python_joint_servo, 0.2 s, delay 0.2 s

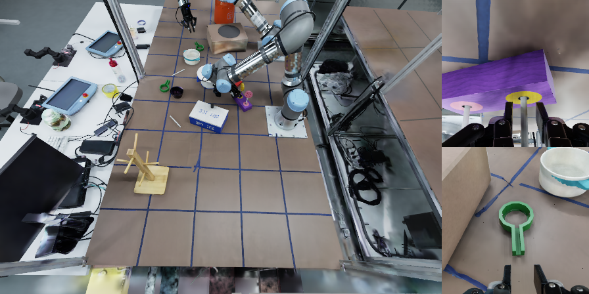R joints 62 -34 44 -60 -67 -156, 690 -470 77, -35 62 -70, 87 49 -1, 27. L joints -92 -109 -113 -93 82 -8, 308 193 57, -71 -14 -69, 19 -98 1, 28. Camera 467 1124 1014, -4 -47 -88, -100 -2 5
right.servo_j([1.081, -0.590, 0.762, -1.050, -1.167, -2.723])
right.gripper.move(0.027)
left.servo_j([-1.602, -1.906, -1.970, -1.619, 1.424, -0.135])
left.gripper.move(0.028)

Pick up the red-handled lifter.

right.gripper.move(0.026)
left.servo_j([-1.594, -1.935, -1.916, -1.644, 1.431, -0.129])
